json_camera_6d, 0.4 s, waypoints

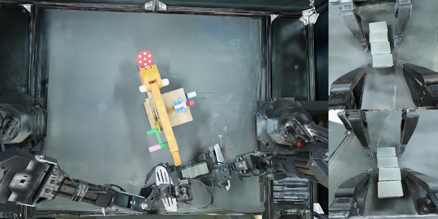R 109 218 824, -86 27 42, -27 -96 7, 56. L 65 232 817, 64 -14 76, 24 97 -2, 56. Camera 846, 6 -5 -100
{"right": {"position": [0.109, 0.218, 0.824], "rotation": [-0.424, 0.058, -0.904, -0.272, -0.960, 0.066], "gripper": 0.056}, "left": {"position": [0.065, 0.232, 0.817], "rotation": [0.732, -0.189, -0.654, 0.237, 0.971, -0.015], "gripper": 0.056}}

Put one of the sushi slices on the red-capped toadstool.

{"right": {"position": [0.108, 0.218, 0.823], "rotation": [-0.421, 0.055, -0.905, -0.272, -0.960, 0.068], "gripper": 0.053}, "left": {"position": [0.066, 0.230, 0.818], "rotation": [0.732, -0.194, -0.653, 0.242, 0.970, -0.017], "gripper": 0.053}}
